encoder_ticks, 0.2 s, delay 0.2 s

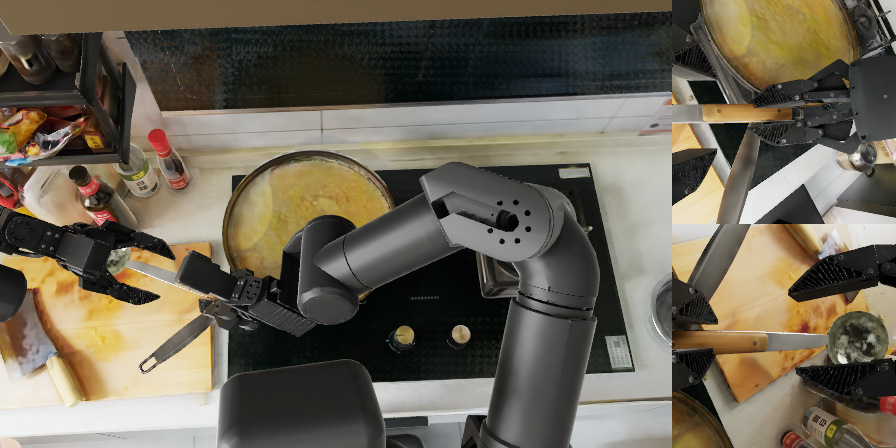R joints 56 -167 -56 -126 -127 9 -30, 331 149 207, 29 53 -79, 91 -40 6, 21. L joints -15 68 -6 -118 18 4 -88, 350 223 251, -8 -64 -77, -89 39 -22, 61. Camera 36 -35 1211, 38 -3 -93, -5 -100 1
2684,147,1412,609,608,2152,1707,21,1881,2820,1974,705,2253,2094,1050,61

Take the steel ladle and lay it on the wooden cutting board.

2685,145,1410,610,610,2149,1706,6,1857,2806,1942,708,2241,2118,1040,60
